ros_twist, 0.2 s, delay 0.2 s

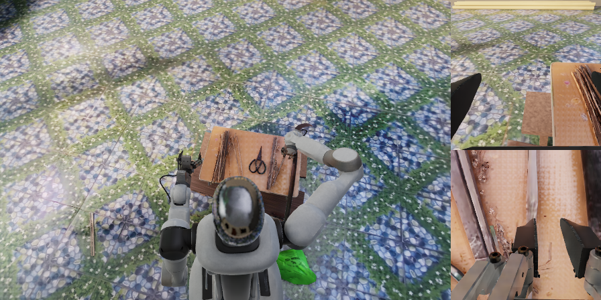R 551 -358 49, 16 -7 -98, -45 -90 0, 24. L 539 212 210, 96 -14 -25, -15 -99 -1, 98. Camera -176 27 1479, 49 0 -87, -5 -100 -2

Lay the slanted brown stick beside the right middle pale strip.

right_twist: {linear: {x: 0.003, y: 0.024, z: -0.017}, angular: {x: 0.00, y: -0.01, z: -0.09}}
right_gripper: {position: 0.023}
left_twist: {linear: {x: 0.000, y: 0.000, z: 0.000}, angular: {x: 0.00, y: 0.00, z: 0.00}}
left_gripper: {position: 0.098}
